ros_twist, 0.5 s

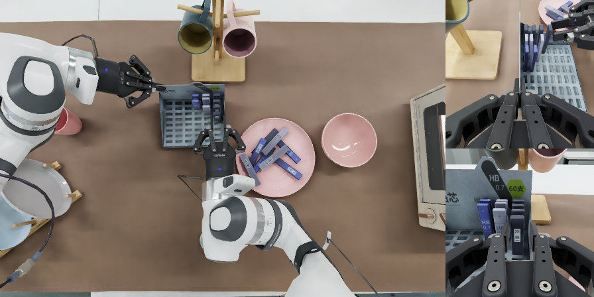R 603 8 90, 97 3 -25, 3 -100 0, 30. L 683 157 131, 1 -77 -63, -100 -1 0, 3. Camera 439 -1 854, 12 0 -99, -1 -100 0

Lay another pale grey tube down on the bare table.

right_twist: {linear: {x: -0.004, y: 0.001, z: 0.005}, angular: {x: 0.00, y: 0.01, z: 0.00}}
right_gripper: {position: 0.030}
left_twist: {linear: {x: 0.000, y: 0.000, z: 0.000}, angular: {x: 0.00, y: 0.00, z: 0.00}}
left_gripper: {position: 0.000}
